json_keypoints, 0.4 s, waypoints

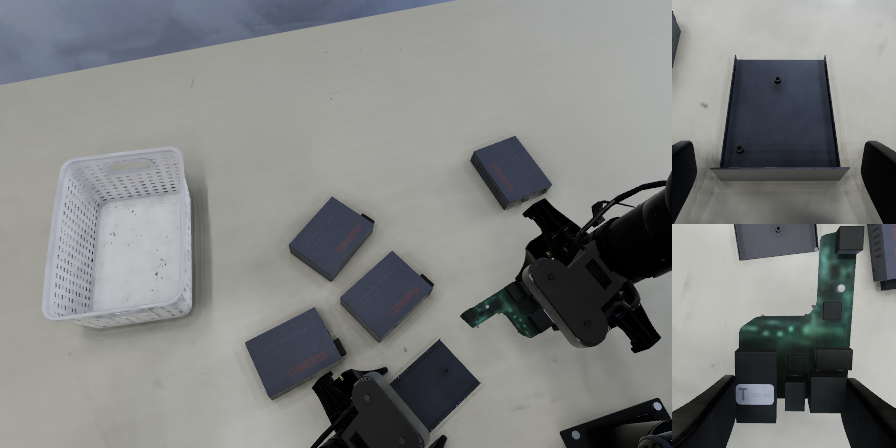R 182 -246 109, 4 19 -98, 95 28 10, 56. L 116 -75 27, 34 -72 -60, -91 -42 0, 89. Camera 66 21 620, 45 -12 -88, -25 -97 0
{"right": {"points": [176.8, -269.7, 226.4, 145.7, -257.0, 105.1, 218.0, -235.7, 112.5]}, "left": {"points": [75.8, 12.0, 99.2, 67.0, -97.6, 26.6, 165.9, -51.4, 26.9]}}

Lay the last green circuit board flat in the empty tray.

{"right": {"points": [172.3, -191.6, 175.9, 130.6, -184.6, 59.0, 189.2, -155.4, 58.1]}, "left": {"points": [76.2, 11.7, 98.2, 67.3, -98.5, 25.9, 167.3, -51.8, 26.7]}}
